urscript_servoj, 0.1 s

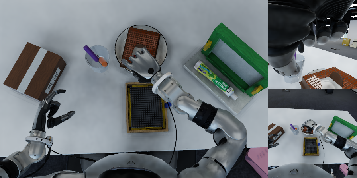R joints -48 -45 62 -13 -33 16 12, 338 12 133, 19 39 -90, -64 -65 -42, 32, tips 5 -71 137, 4 -116 136, 13 -74 87, 27 -78 83, 40 -81 75. L joints 22 91 -46 -19 -32 -38 44, 224 196 125, 45 -85 -26, 89 44 11, 57, tips -9 61 136, -10 133 133, 5 79 82, 19 82 79, 34 82 75. Camera 61 -6 947, 25 1 -97, 4 -100 0
servoj([-0.8303, -0.7805, 1.0776, -0.2236, -0.5761, 0.2834, 0.2022]) # right
rq_move(157) # right
set_thumb([0.005, -0.071, 0.137]) # right
set_index([0.004, -0.116, 0.136]) # right
set_middle([0.013, -0.074, 0.087]) # right
set_ring([0.027, -0.078, 0.083]) # right
set_little([0.040, -0.081, 0.075]) # right
servoj([0.3889, 1.5911, -0.7986, -0.3257, -0.5590, -0.6639, 0.7644]) # left
rq_move(84) # left
set_thumb([-0.009, 0.061, 0.136]) # left
set_index([-0.010, 0.133, 0.133]) # left
set_middle([0.005, 0.079, 0.082]) # left
set_ring([0.019, 0.082, 0.079]) # left
set_little([0.034, 0.082, 0.075]) # left

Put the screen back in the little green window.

servoj([-0.6148, -0.9082, 0.9519, -0.4099, -0.4189, 0.4274, 0.1880]) # right
rq_move(144) # right
rq_move(76) # left
